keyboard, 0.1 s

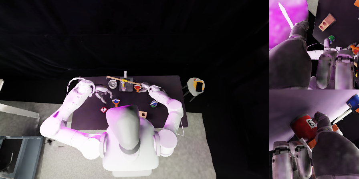R 60 1247 498, -63 78 -7, 11 0 -99, 65, tips -50 -61 196, -47 -141 201, -24 -81 96, -2 -80 90, 17 -88 80. L -212 982 291, 31 75 -59, 55 36 75, 53, tips -48 66 189, -47 135 195, -24 86 93, -4 87 86, 15 92 76. Camera 1267, 1 93 36, 100 -2 0

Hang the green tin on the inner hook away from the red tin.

R> d8 r11 z2 L> z2
